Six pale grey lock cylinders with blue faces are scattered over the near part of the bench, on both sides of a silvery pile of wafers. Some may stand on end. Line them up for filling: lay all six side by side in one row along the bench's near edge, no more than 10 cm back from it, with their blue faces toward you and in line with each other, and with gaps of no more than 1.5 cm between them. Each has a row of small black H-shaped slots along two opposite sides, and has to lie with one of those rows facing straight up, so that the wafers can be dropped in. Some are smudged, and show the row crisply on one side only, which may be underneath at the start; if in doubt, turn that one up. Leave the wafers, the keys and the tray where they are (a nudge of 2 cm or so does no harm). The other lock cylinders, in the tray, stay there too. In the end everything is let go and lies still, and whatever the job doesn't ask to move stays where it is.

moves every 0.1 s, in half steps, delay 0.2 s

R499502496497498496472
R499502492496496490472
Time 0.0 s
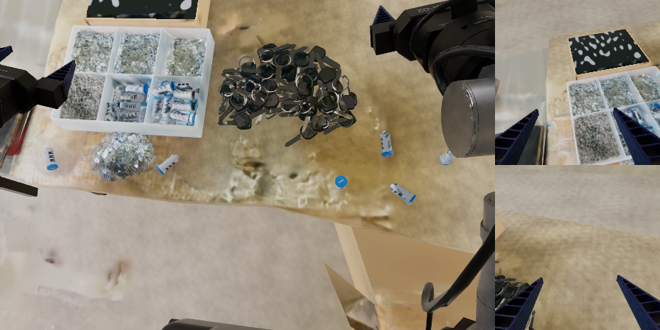C575 R539650342486557581599499517104e545628225 L405651331520560578596503474103e382645227

R492506479487488472485
R486512464478482455500
R479512457472474444500
R477516449465466439500
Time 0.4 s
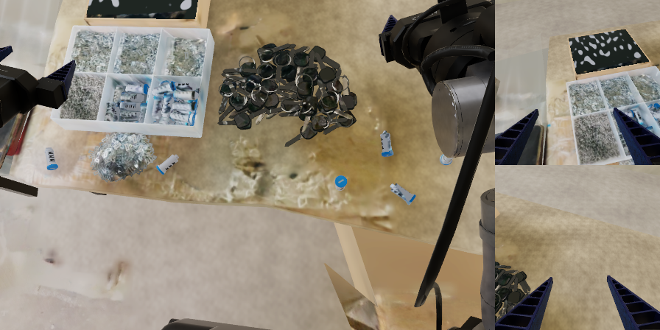C575 R539652337493567574595483525076e548625228 L405651331520560578596503474103e382645227

R477516447463462439500
R479516447460462442500
R479516449459460448500
R482512452459460452500
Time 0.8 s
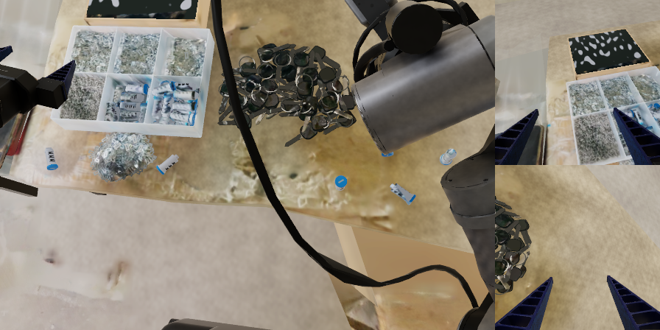C575 R535656325511585552570457556076e551616236 L405651331520560578596503474103e382645227

R484514454458464458500e498444559
R485514458459468464500e496442558
R495512460462470466500
R489512459460468470500
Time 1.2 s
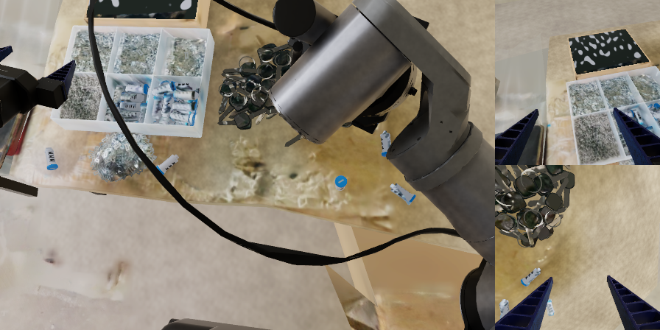C575 R531659315527592530537462584076e549606248 L405651331520560578596503474103e382645227

R494510463460470470500e481424556
R496508466463470472500
R496508466463472476500
R492510465460474478500
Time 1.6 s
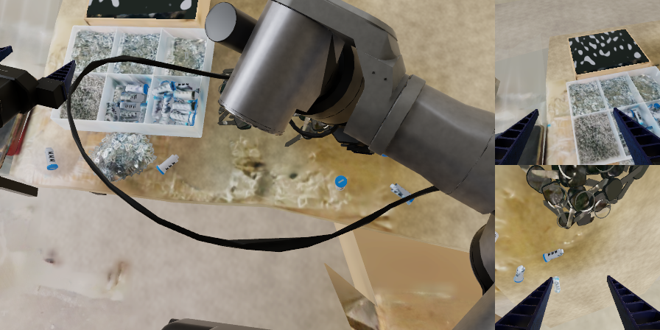C575 R528662307541591511510484598076e545594259 L405651331520560578596503474103e382645227

R496504478473482484500e465464532
R501500492488490492500
R502500498495496497500
hold
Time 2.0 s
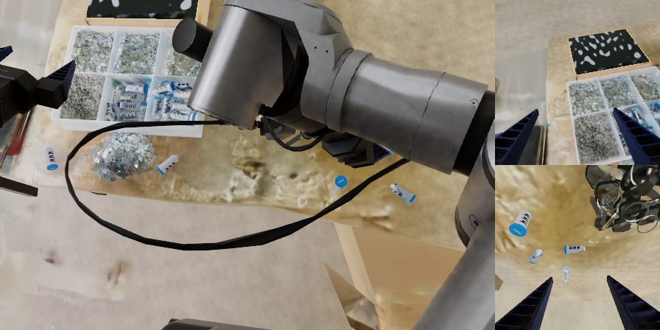C575 R527663301549587499496504600076e539588266 L405651331520560578596503474103e382645227

hold
hold
hold
R508510497499500504473 L499502496497502505473
R515520493500500510473 L499506492495504507473
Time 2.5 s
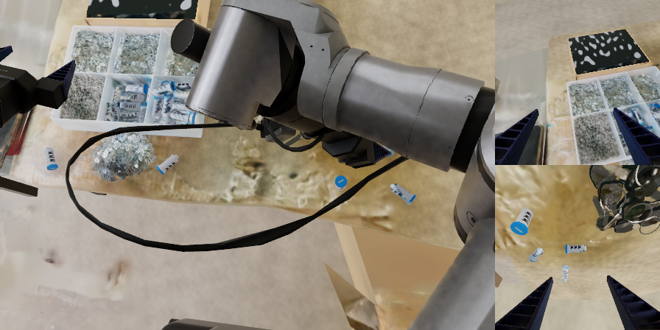C575 R527663301550587498495504600076e540588265 L405651331520560578596503474103e381645227

R517534491500502512486 L494514477483516521485e435480535
R513542492500500510500e519484491 L489524459471526535500e413468559
R507542493e504484499 L483528450465536542500
R508536499 L488534441459544543500
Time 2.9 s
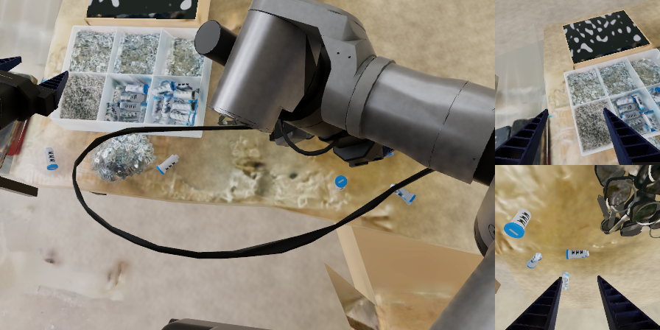C575 R529670300542591498495505600050e543588263 L403655325517572567592513463076e372641234

R502534500 L482534442456548542500
R501530496 L484534440456550538500e383384589
R500520498 L472538440453550536500
R500514498e495488507 L476540439452552528500
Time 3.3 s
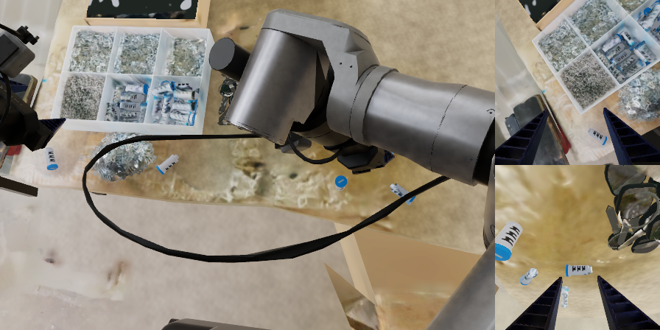C575 R530676300543590498495504600050e542587264 L400662312511593534566519428076e358628249

R500508500500500500472e495482507 L482532452457544519500
R502500502500500500472 L483528462462536515500e497450545
R500500500500500500485 L488518480477520510500
R500500500500500500489 L493508493491506506500
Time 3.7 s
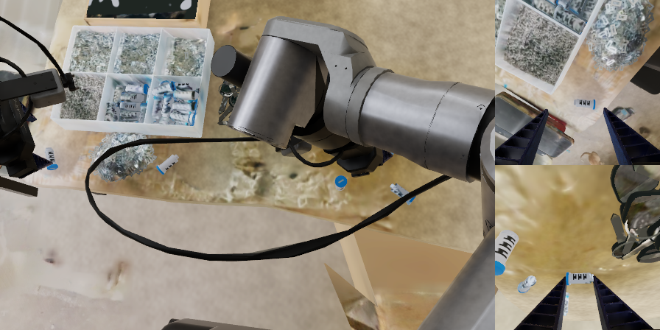C575 R530678299543590498495505600035e541587264 L397670300502600500535499406076e351614261

R500492500500500500489 L499502496e489472510
R500486500500500500489 Le484464511
R500474502e504470501 L494500503
R498464502500500502490e504462501
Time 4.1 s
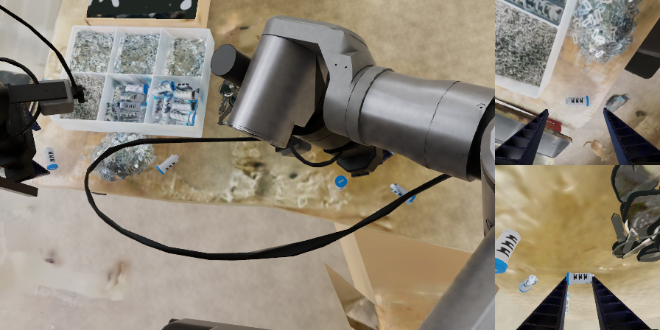C575 R530677299543590498495505600035e542585264 L397671299500600495533496406076e350609264

R480466499504502512490
R460472491504504524490 Le486462511
R425482486503506542490 Le484452513
R402492482503508556490 L494498503
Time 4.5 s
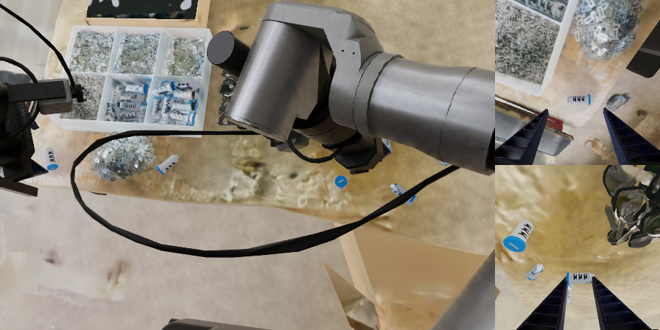C575 R526671298535594498496504600035e545580263 L397671299501600495533495406076e349606265

R392498476502510560490
R390498474502510562490
R388500476502510562490 Le488458510
R392504474500510563490 Le488454510
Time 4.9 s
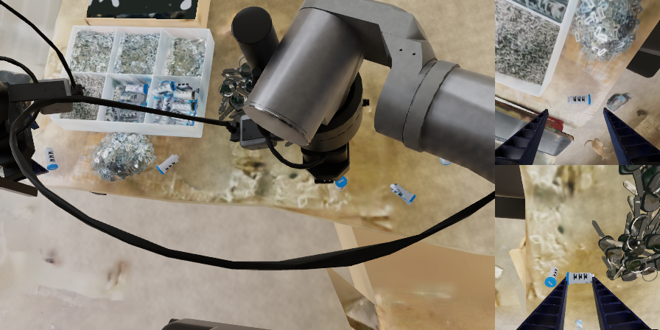C575 R503670294491600499502502600035e553579255 L397671299500600495532496405076e348602266

R413514478498508551490 L494500501
R434522483498508539490
R462526490498506523490e505542481
R487530494497502509490e500536490 Le493470507
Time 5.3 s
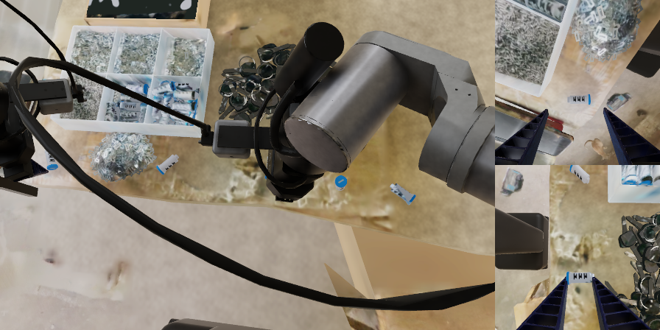C575 R484672289454589501508503600035e558584248 L396671299499600495532496405076e347598267

R496522501 Le495468507
R498516502
R500508502500500500516
R500506498500500500516
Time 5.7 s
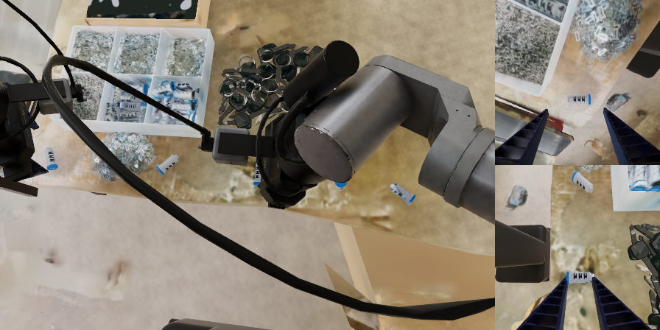C575 R482677289450587500508505600035e559589246 L396671299499600496532496405076e346595268

R500500498500500500511
R500494498
R500488498500500488500 Le497480505
R500484502500500476500 Le497480505
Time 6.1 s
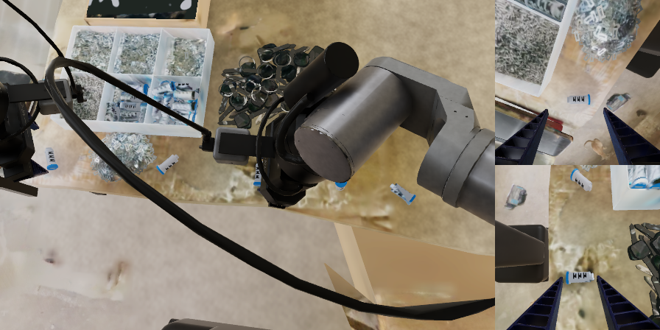C575 R482677289451587500508505600049e557589248 L396671299500600495533496406076e346594268

R494484499498496464500
R498490498496496454500
R494492501499494468500
R498498502499496482500
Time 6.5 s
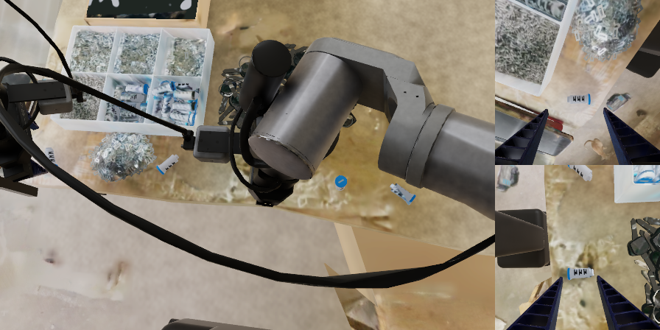C575 R482675288475597498509505599049e552587255 L396671299499600495533496406076e346592269

R502502502498500490500
hold
hold
hold
